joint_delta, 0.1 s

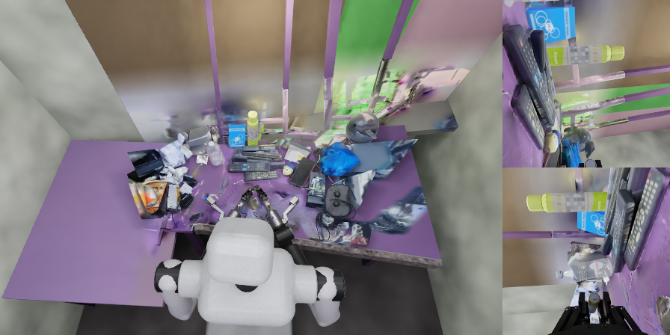R joints -12 13 -24 -98 97 1 3, 462 -20 108, 87 48 -9, -9 -2 -100, 22. L joints 11 5 20 -88 -86 7 -20, 465 8 107, 87 -49 8, -9 0 100, 13. Camera -127 -18 1342, 50 3 -87, 5 -100 0

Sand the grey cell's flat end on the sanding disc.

R504499500503500500499478 L500500500500499500500487
